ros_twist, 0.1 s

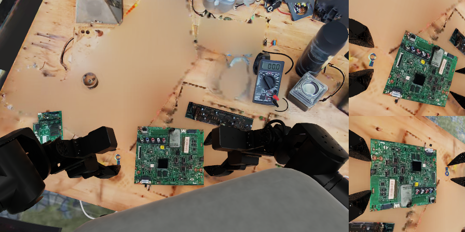R 306 -74 11, 3 55 -84, 100 -5 1, 56. L 307 165 18, 12 -44 -89, -96 -27 0, 41. Camera 149 16 964, 27 -1 -96, -3 -100 0

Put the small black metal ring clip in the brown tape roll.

right_twist: {linear: {x: 0.000, y: 0.000, z: 0.000}, angular: {x: 0.00, y: 0.00, z: 0.00}}
right_gripper: {position: 0.056}
left_twist: {linear: {x: 0.011, y: 0.006, z: -0.013}, angular: {x: 0.00, y: -0.06, z: 0.03}}
left_gripper: {position: 0.037}
